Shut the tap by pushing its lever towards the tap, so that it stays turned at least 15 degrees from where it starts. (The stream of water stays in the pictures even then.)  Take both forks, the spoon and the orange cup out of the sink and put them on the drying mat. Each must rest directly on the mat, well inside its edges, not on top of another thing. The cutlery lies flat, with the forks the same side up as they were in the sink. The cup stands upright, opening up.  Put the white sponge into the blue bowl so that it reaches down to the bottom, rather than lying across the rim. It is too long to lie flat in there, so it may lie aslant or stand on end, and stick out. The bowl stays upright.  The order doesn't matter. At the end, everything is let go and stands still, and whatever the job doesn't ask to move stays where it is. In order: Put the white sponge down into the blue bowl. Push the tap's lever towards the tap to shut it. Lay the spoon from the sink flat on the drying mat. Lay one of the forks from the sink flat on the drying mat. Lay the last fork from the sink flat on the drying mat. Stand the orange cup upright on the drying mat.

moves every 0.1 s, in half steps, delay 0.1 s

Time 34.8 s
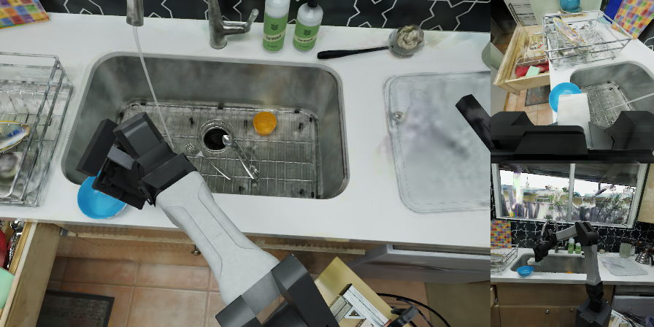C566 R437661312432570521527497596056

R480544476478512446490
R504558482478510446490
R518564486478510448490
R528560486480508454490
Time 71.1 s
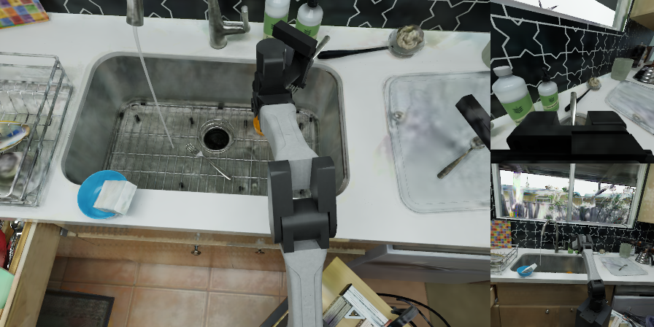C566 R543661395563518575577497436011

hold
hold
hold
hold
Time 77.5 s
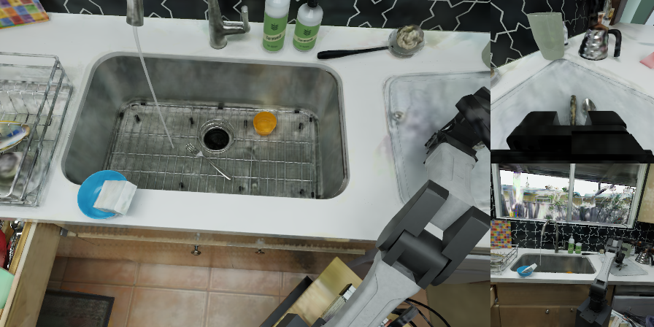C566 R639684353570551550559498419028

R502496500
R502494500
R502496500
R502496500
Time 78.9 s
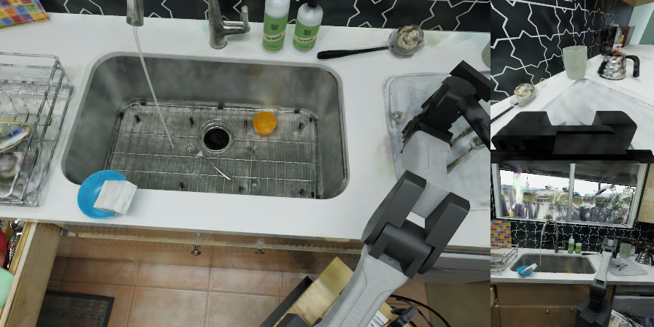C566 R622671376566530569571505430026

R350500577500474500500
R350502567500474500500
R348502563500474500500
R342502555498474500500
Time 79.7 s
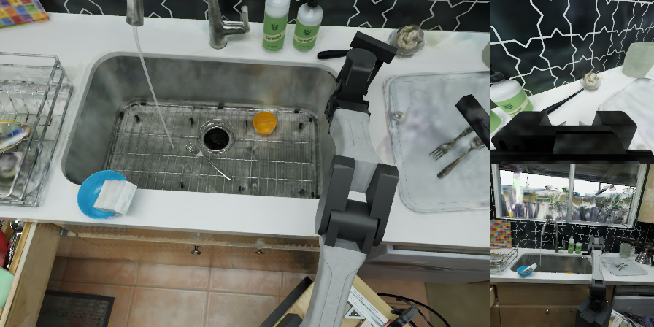C566 R570670398540529587590505456026

R342564487484450500510
R348590465478442498506
R350586457476436494500
R350564459484432492500
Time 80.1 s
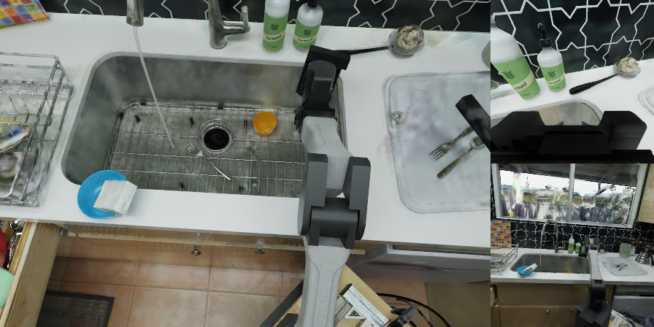C566 R545688395516541590598503481037

R344552463488426490500
R340558459488424488500
R342570455486424486500
R344590445484426484500
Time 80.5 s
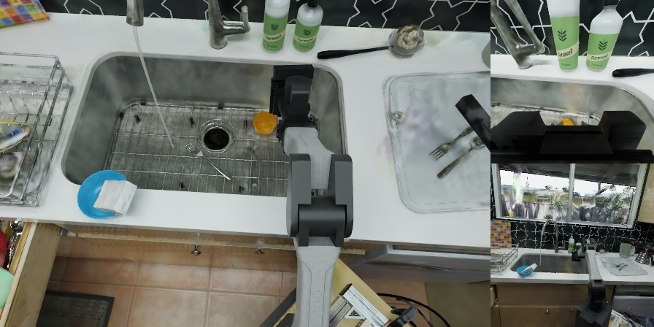C566 R522695391486546588599500516037

R346616435480428482500
R348638423478430482500
R350644415478432482500
R358630415480436482500
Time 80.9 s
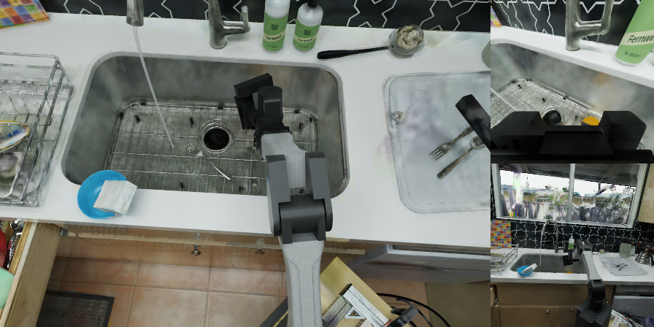C566 R497709383460552575587496549037

R366612417484442484500
R386590427488452486500
R404576433492460488500
R434560446492470490500
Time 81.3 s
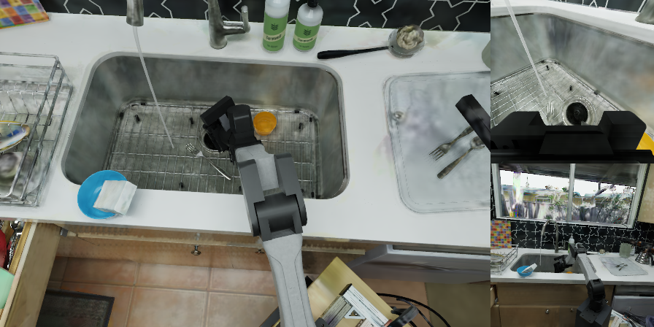C566 R477723373445557560571494571037

R454552456492478492500
R478536470494488494500
R494528478494492494500
R500524482494496494500
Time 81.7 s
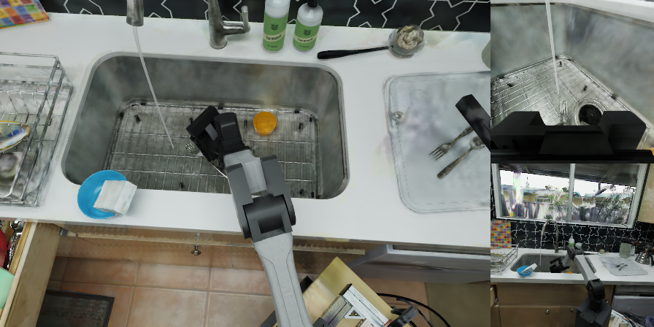C566 R471726370441558556565493576037

R502522482494496496500
R502522482492496496500
R502522482492498496500
R502522482492498496500
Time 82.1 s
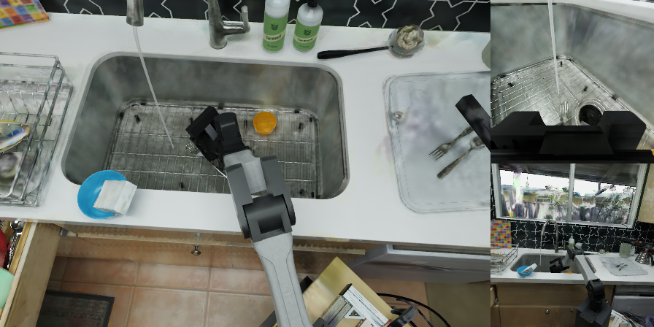C566 R471726370441558555564492577037

R502522482492498496500
R502518484494498496500
R500512488
R500506494
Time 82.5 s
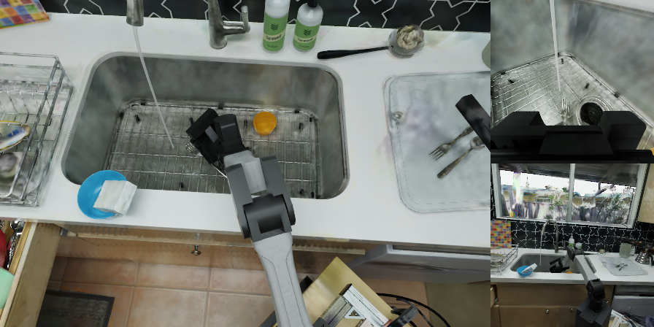C566 R471729368441561553563493577037

R500504496
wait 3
R500520484494500500500
R500540468488498502500
R500554466488496502500
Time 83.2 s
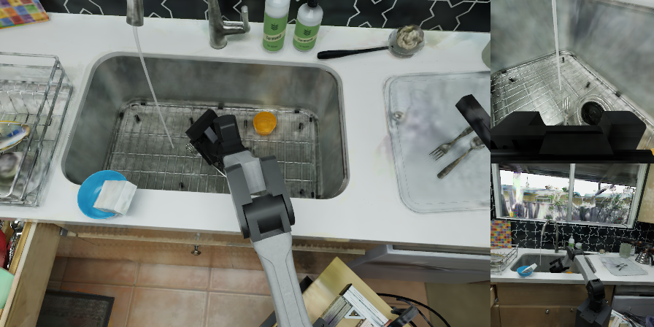C566 R471730367441561552563494578037

R500560466486496500500
R500556478490498500500
R500542492
R496516504
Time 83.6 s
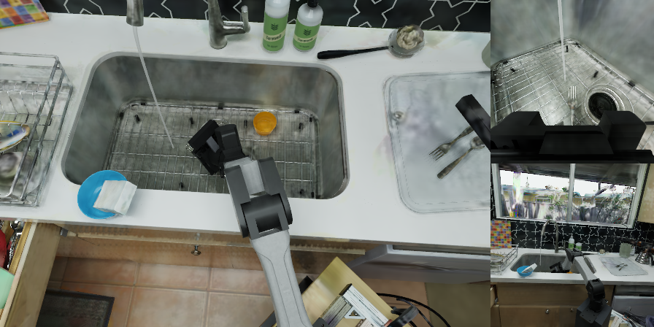C566 R472741361441566546562500579037

R494494514
R494492512
R496492512
R496492512
R496492512
R496492510
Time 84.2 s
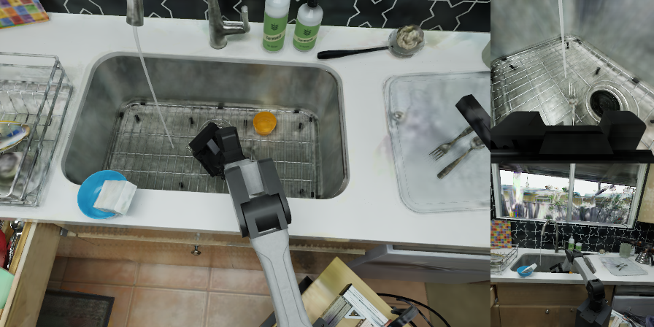C566 R472741362441566547561499579036

R496492508
R498492508
R498492506
R498494506
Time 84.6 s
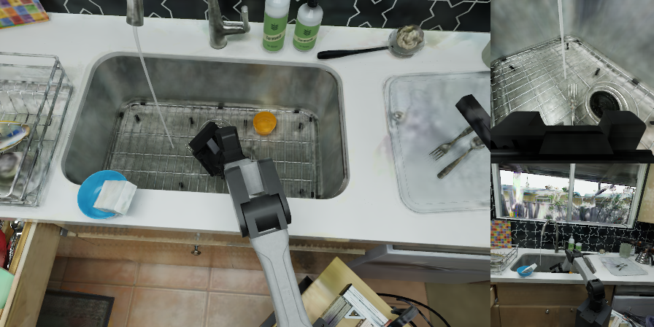C566 R471741362440565547561499579036

R498496504
R498496504
R498496504
R498496504
R498496504
R500496502
R500498502
hold
R500498502500500500464
R500498500500500500464
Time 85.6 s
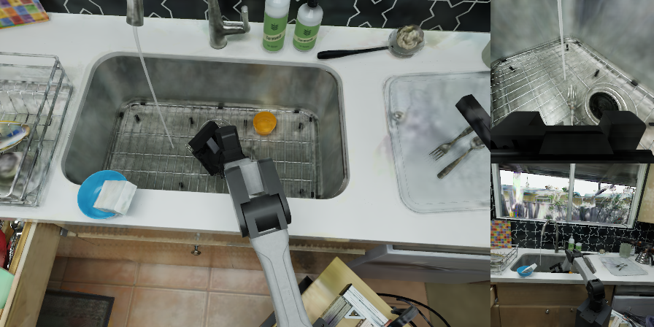C566 R471741363440565547561499579022

R500498500500500500478
R500500500500502500493
R500500500500502500493
R500500500500500500493
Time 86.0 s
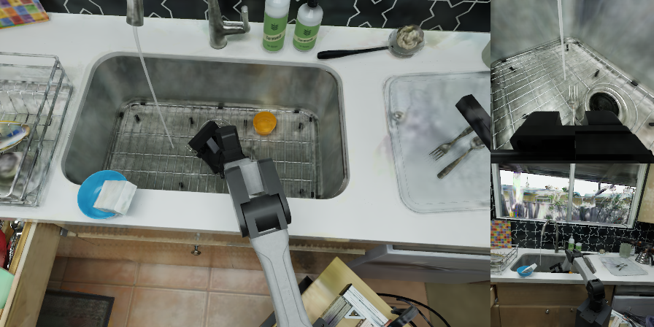C566 R471740363440565547561499579008

R498474512504500502493
R494450524510500502493
R494402528514500504493
R492352534518500506493
R500304528520502508493
R506274524520506510493
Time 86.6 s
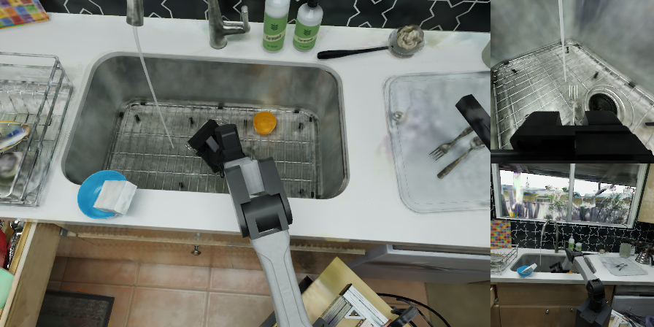C566 R471732364440563549561497579008

R540280538520524512493
R572308552516542514493
R604350571512562514493
R634376587510576512493
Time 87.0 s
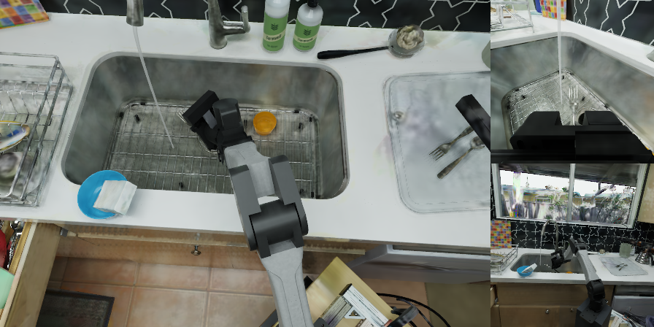C566 R473700371441551563570494571008

R645382595512586512493
R643368601518588512493
R637344601526588510493
R639332597530588508493
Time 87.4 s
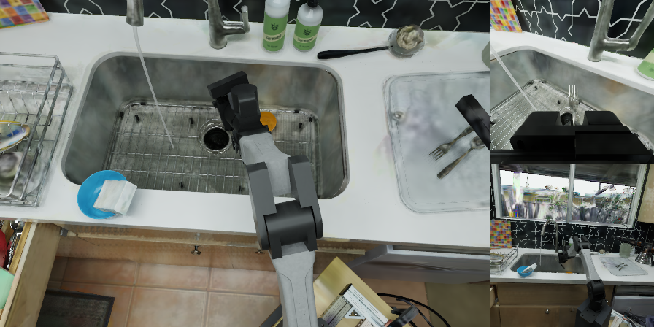C566 R492692385468547582592495539008

R648342581528590506493
R656356565524592506493
R666378545520592504493
R670404529514594502493
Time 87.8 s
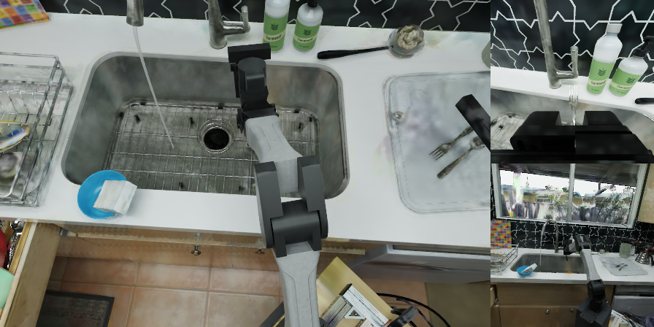C566 R509672398502532595600496500008

R672436509508592500493
R670466495504592500493
R656506477496582498493
R642534467490574498493
